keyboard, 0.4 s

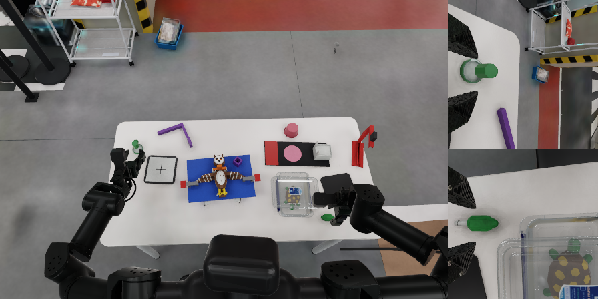R 447 1222 325, 0 100 2, 6 -2 100, 48. L -393 1200 602, -4 51 86, 100 -2 6, 48. Camera 1280, 0 89 45, 100 -1 0

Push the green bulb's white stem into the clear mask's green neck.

L> a6 f10 w3 j1
